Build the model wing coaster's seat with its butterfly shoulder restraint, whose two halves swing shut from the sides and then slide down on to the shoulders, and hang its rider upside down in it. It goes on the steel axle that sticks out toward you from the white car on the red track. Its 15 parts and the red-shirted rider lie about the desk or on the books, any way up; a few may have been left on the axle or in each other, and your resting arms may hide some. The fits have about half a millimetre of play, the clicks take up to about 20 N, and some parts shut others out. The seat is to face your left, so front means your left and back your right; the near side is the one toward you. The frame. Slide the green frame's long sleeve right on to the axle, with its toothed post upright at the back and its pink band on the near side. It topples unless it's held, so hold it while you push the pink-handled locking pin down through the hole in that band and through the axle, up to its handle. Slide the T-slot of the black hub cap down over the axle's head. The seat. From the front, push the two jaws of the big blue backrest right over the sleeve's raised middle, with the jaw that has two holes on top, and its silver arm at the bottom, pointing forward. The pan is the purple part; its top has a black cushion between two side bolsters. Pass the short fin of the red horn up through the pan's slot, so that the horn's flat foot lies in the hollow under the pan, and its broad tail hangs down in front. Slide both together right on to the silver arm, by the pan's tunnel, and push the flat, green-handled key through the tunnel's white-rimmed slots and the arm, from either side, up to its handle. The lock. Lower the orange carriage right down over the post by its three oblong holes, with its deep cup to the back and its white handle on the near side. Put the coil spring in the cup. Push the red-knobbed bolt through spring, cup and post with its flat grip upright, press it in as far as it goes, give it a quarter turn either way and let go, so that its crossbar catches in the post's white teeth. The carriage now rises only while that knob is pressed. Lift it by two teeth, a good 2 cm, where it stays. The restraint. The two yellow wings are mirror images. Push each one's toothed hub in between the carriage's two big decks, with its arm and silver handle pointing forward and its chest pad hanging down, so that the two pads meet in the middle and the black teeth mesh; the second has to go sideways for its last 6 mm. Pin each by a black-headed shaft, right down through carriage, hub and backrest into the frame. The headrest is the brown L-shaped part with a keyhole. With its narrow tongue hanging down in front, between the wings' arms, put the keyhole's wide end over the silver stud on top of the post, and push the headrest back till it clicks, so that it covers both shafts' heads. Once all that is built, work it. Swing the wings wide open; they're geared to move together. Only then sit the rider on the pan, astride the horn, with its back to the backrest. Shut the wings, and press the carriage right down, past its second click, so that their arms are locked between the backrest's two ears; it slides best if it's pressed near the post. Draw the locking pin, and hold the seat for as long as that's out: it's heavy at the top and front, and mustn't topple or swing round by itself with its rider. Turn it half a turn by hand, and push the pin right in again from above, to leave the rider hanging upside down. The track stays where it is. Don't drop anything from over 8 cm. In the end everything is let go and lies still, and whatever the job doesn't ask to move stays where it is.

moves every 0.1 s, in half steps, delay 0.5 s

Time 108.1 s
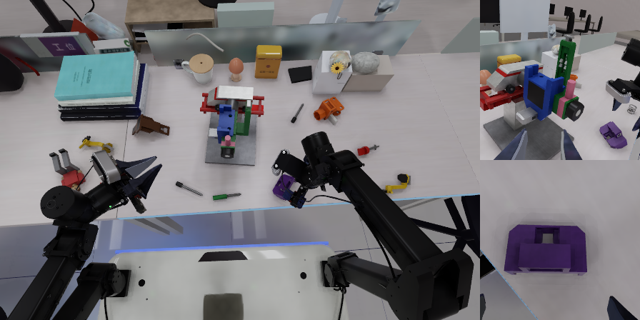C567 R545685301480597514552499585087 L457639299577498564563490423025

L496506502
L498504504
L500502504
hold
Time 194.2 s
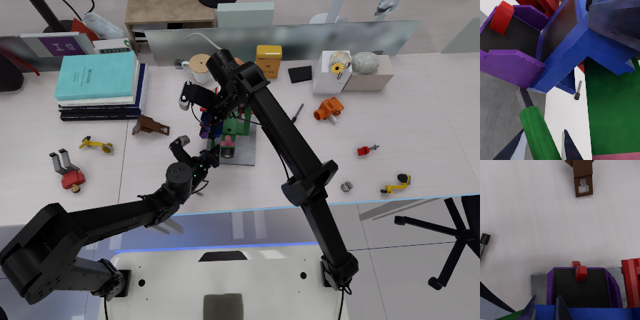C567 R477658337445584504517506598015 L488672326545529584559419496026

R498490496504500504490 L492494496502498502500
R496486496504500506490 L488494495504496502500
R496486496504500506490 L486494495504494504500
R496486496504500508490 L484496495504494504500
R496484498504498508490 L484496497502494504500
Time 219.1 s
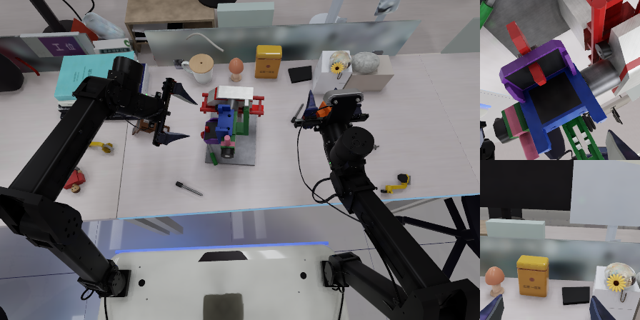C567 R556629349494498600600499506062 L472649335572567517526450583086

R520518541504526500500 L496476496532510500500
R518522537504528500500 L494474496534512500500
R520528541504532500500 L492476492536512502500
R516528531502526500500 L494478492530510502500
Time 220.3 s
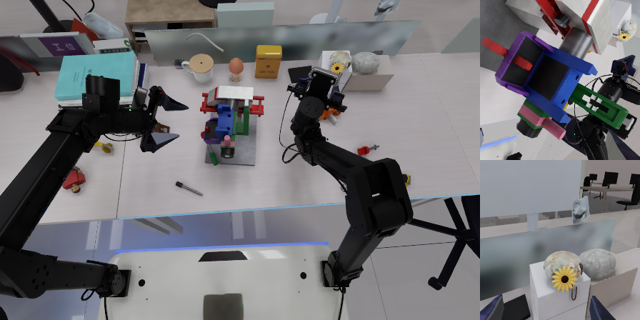C567 R567649374549497587587498451062 L468642329575555536540418541086

R506562496500528502500 L497482488532510504500
R504564492500528502500 L495480490532508504500
R505564488502526502500 L495482490532508504500
R505568484500526502500 L495482490534508504500
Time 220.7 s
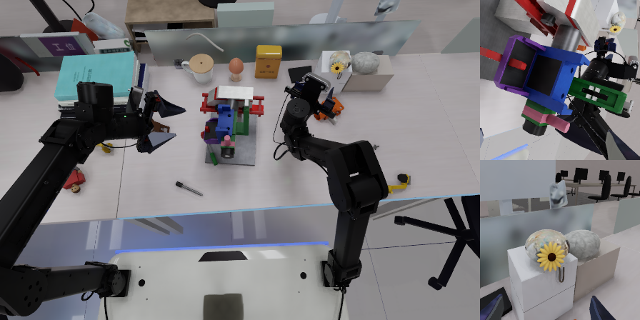C567 R570659376563496577577499437062 L466640326575551541544414526086

R503542488500518500500 L498482494526506503500
R503540486500518500500 L496482492528508503500
R501552482500520502500 L495484488532508506500
R501554480498518502500 L495484488532508506500
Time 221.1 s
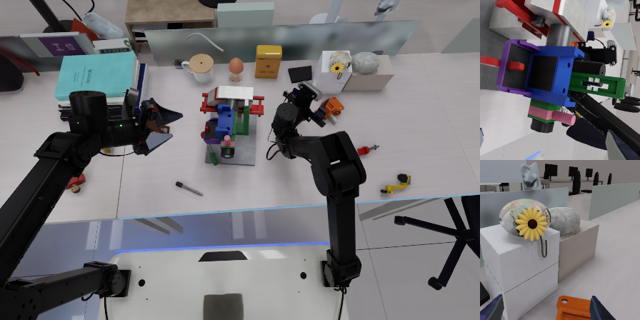C567 R571673375576497565565500424062 L465639323576547546548413510086

R499528488498510500500 L495482486536508508500
L493484480542508510500
R496496502 L491484478546508510500
R496498502 L491484480547508512500
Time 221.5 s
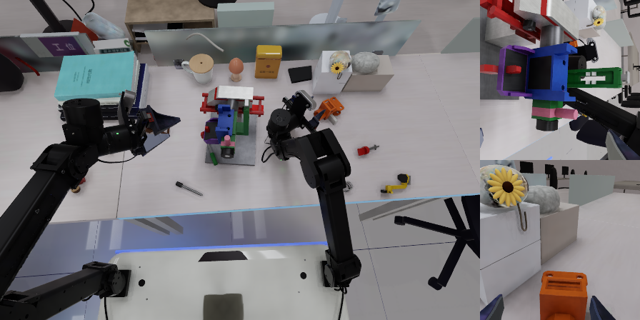C567 R573684372584498553553500416062 L463639321576542550551414495086

L491484480549508513500
L491486478549508513500
L491486476547506514500
L491486476547506514500
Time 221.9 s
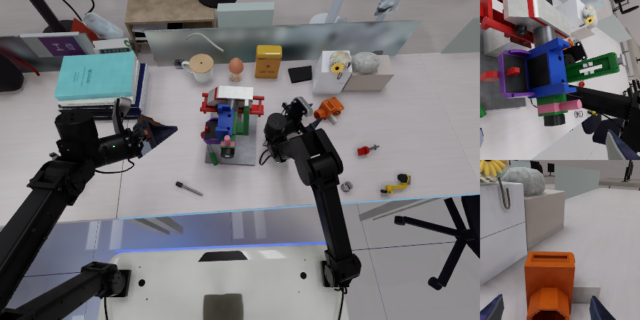C567 R573687370587498549549500413062 L462638317576535554555420475086

L491488476547506514500
L491492476547504514500
L493492474547504514500
L493492474547504516500
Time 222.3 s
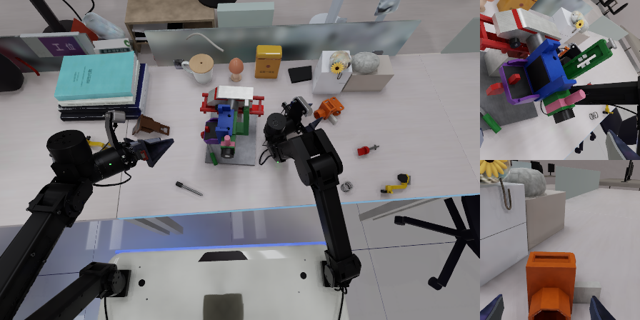C567 R572687370587498550550500413062 L460638312576527560559434454086

L493492474547502516500
L493494476545502516500
L495492486531502512500
L497492488530502510500
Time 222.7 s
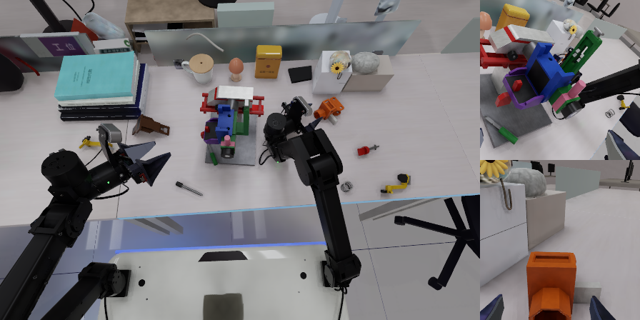C567 R572687370587498550550500413062 L458639306575517564563454438086

L497496484530500510500
L497496484528500509500
L497492490522500507500
L496494492522500507500
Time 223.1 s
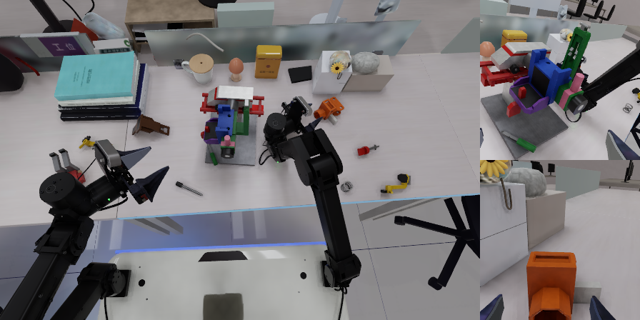C567 R572687370587498550550499413062 L456640302575509566566476429086

L497496488524500507500
L497496486524500507500
L499492490520500507500
L500490496514500505500
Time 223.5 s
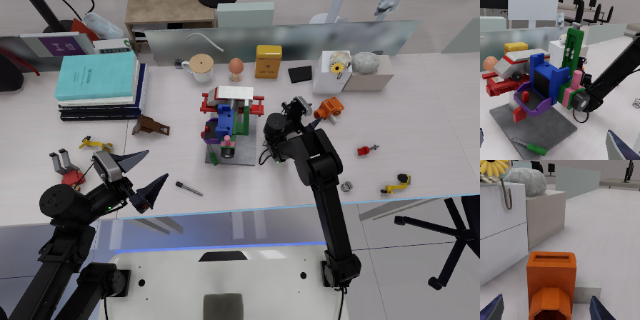C567 R572687370587498550550499413062 L456641299574504567567489426086

L500490500508500502500
L500494500
L500494500
L500494500
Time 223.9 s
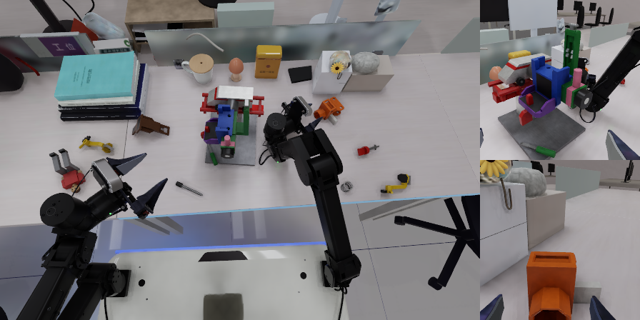C567 R572687370587498550550499413062 L455641297574501567567498426086

L500494500
L500496500
hold
hold
hold
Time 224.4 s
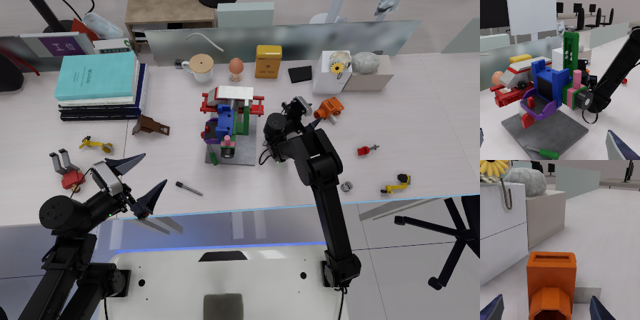C567 R572687370587498550550499413062 L455641297574500567567501426086

hold
R523498511
R541496520
R535496520
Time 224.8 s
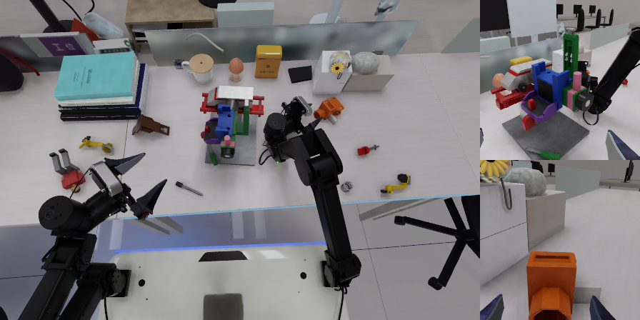C567 R572687370587498550550499413062 L455640297574499567567502426086

R533496518
R527496517
R521498517
R519498515502496500500
R513500511
R514500509
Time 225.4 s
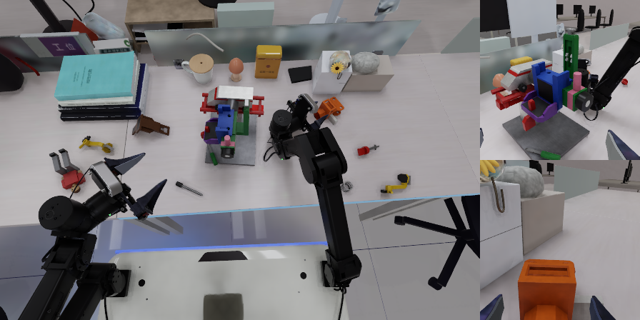C567 R579687373587498548548498413062 L455640297574499567567502426086

R514498509
R514498509
R516500509
R516500509
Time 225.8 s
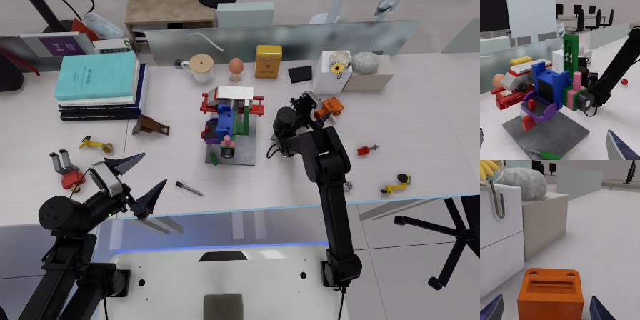C567 R582687376586498550550498414062 L455640297574499567567502426086

R508500506502500500460
R504500504502500500460
R502498502502500502460
R502498500502498502460
